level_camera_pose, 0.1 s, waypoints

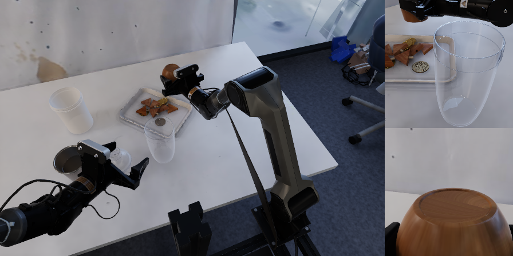R -70 611 688, -58 11 81, 81 6 58, 76. L -167 561 325, 44 38 81, 88 -2 -47, 100. Camera 718, 0 81 59, 100 0 0
R483653422442511581581506558076 L458640331544538581588498453100

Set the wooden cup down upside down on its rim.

R491653427451509587587503549059 L463645334546538580587499451100
